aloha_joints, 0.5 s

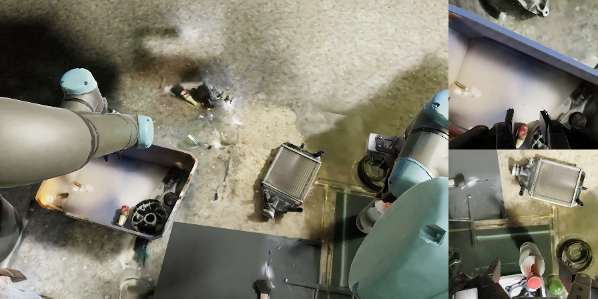R joints 68 -58 107 -138 -90 74, 587 -316 360, 0 1 -100, 100 -8 0, 73. L joints 96 -32 89 -141 -92 -192, 617 409 173, -12 -5 -99, 31 -95 1, 34. Camera 182 -8 1219, 44 8 -89, 18 -98 0
[1.669, -0.554, 1.561, -2.458, -1.609, -3.348, 0.39, 1.193, -1.018, 1.861, -2.412, -1.573, 1.286, 0.83]

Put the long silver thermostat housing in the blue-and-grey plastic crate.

[1.718, -0.332, 1.059, -2.306, -1.654, -3.811, 0.39, 1.193, -1.018, 1.861, -2.412, -1.573, 1.286, 0.83]
